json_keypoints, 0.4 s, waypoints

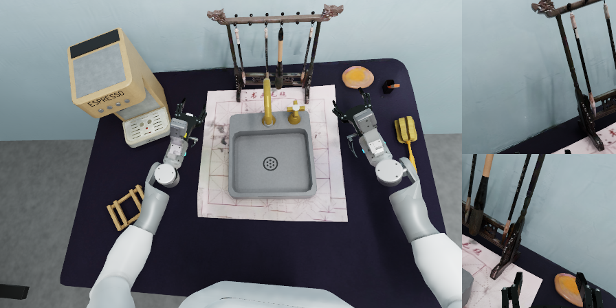R 604 -225 128, 95 30 -8, 31 -88 36, 72. L 588 270 132, 98 -19 -6, -20 -94 -26, 63. Camera 156 -4 860, 33 17 -93, 7 -99 -16
{"right": {"points": [490.1, -261.2, 138.5, 589.9, -184.7, 111.7, 618.5, -265.9, 145.2]}, "left": {"points": [470.9, 293.1, 139.3, 580.1, 230.8, 121.4, 596.8, 309.5, 143.1]}}

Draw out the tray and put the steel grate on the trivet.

{"left": {"points": [441.2, 333.1, 130.1, 559.1, 297.1, 107.7, 561.0, 368.3, 119.7]}}
